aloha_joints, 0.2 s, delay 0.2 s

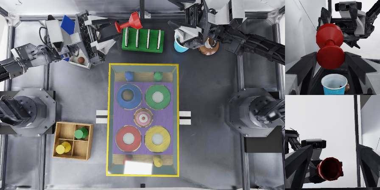R joints -51 9 32 -38 -88 35, 263 -83 371, 1 82 57, 100 -1 -1, 57. L joints 42 -7 43 34 -54 -26, 237 72 325, 28 -94 18, -96 -28 -1, 35. Camera -2 -7 865, 9 1 -100, 0 -100 -1
[0.731, -0.115, 0.756, 0.595, -0.937, -0.446, 0.60, -0.890, 0.155, 0.556, -0.668, -1.535, 0.614, 0.99]

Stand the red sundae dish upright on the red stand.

[0.734, 0.275, 0.381, 0.611, -1.448, -0.582, 0.41, -0.889, 0.145, 0.562, -0.668, -1.537, 0.614, 1.00]
